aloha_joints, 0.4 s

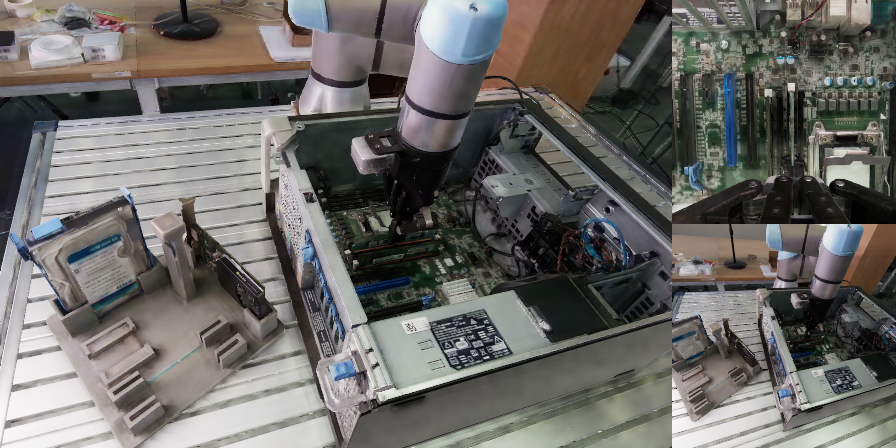R joints 65 -91 136 -135 -90 -114, 392 -37 69, 0 0 -100, -100 1 0, 2. Camera 751 -300 512, -64 29 -71, 31 94 11
[1.129, -1.582, 2.368, -2.362, -1.571, -1.989, 0.03]

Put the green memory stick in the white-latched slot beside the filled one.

[1.129, -1.572, 2.376, -2.379, -1.571, -1.989, 0.00]
